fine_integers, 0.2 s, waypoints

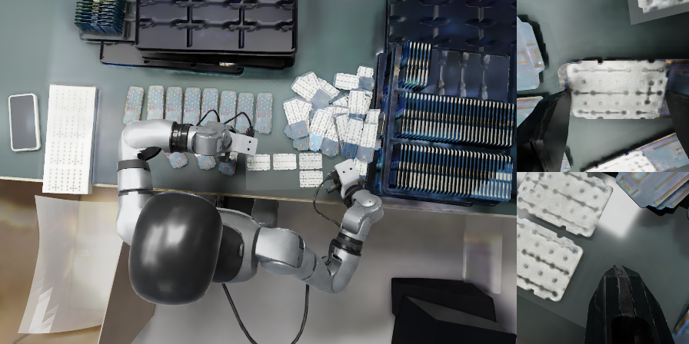R 173 -312 14, 49 29 -82, 50 -86 -1, 0. L 224 5 18, -1 -10 -99, -100 10 0, 68. Camera 120 -86 810, 5 0 -100, 9 -100 0
17334,-31194,1361,-27536,-7396,-8557,0,22446,548,1798,20575,-22660,1058,6834

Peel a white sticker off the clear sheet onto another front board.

17330,-31195,1356,-27463,-7316,-8490,0,22445,546,1814,20617,-22593,942,7979
